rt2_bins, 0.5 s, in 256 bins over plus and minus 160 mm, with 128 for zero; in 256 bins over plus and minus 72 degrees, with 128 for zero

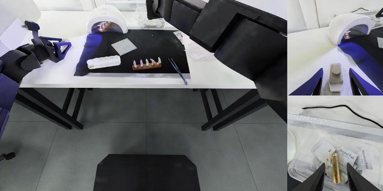R 857 -17 66, 75 20 -63, 26 -97 0, 39. L 680 362 33, 86 -46 -23, -47 -88 0, 47. Base. Camera 219 24 390, 50 0 -86, 1 -100 1

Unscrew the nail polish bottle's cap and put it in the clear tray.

0 109 124 151 128 130 127 152 105 135 136 126 130 127 131 128 128 128
